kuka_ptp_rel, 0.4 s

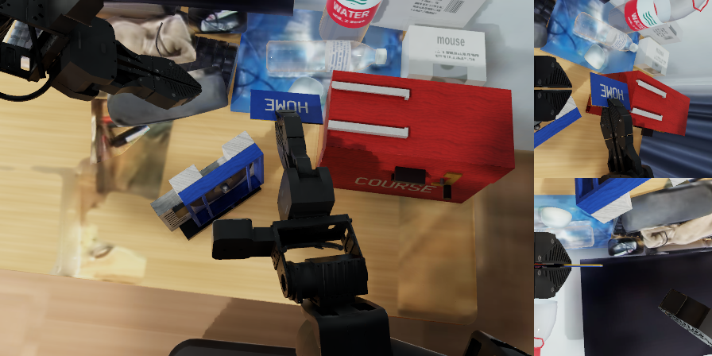R joints -19 -17 72 -119 82 65 39, 466 56 212, 92 25 -32, 35 -8 94, 3. L joints -47 68 -35 -112 39 45 -61, 464 190 273, 18 -68 -71, -97 -26 0, 2. Camera 155 49 835, 33 4 -94, 11 -99 0

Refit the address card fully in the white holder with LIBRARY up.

R: PTP_REL {A1 -10.51, A2 -1.43, A3 -12.21, A4 -10.28, A5 -13.69, A6 3.26, A7 32.63}
R: GRIP(0.0)
L: GRIP(1.5)
